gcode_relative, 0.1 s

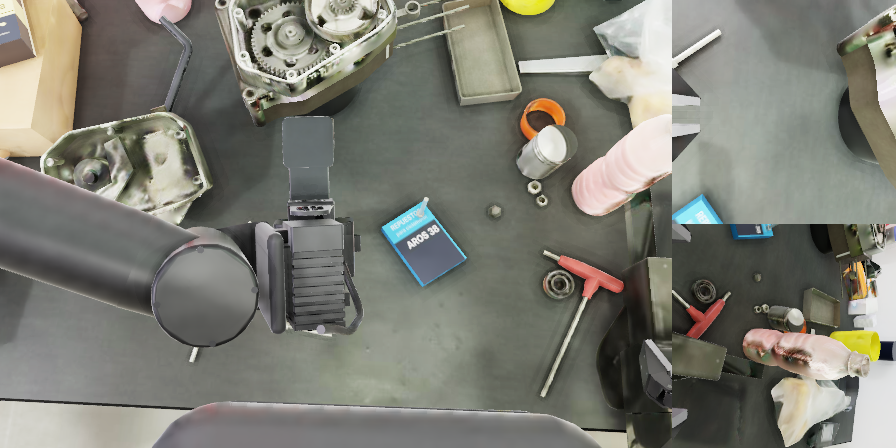R 256 -322 143, 78 24 -58, 28 -96 -3, 107. L 352 47 54, 40 4 -91, 9 -100 0, 15. Camera 148 14 778, 29 2 -96, 5 -100 0

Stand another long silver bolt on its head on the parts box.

T2 G91 G1 X-1.1 Y11.9 Z-0.6 A-1.6 B7.1 C7.0 S14.0
